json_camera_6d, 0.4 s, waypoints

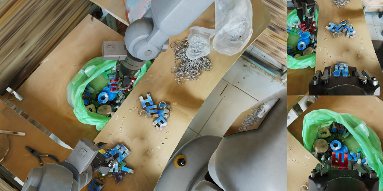R -88 -40 959, -30 34 89, -10 -94 33, 42. L -95 159 831, 29 -7 95, 79 57 -20, 44. Camera 949, 0 -33 -94
{"right": {"position": [-0.088, -0.040, 0.959], "rotation": [-0.949, -0.007, -0.316, -0.101, -0.940, 0.326], "gripper": 0.042}, "left": {"position": [-0.095, 0.159, 0.831], "rotation": [0.532, -0.816, -0.227, 0.795, 0.574, -0.199], "gripper": 0.044}}

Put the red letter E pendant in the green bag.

{"right": {"position": [-0.115, -0.036, 1.014], "rotation": [-0.948, -0.036, -0.318, -0.074, -0.943, 0.326], "gripper": 0.000}, "left": {"position": [-0.095, 0.159, 0.831], "rotation": [0.531, -0.816, -0.228, 0.794, 0.573, -0.201], "gripper": 0.043}}
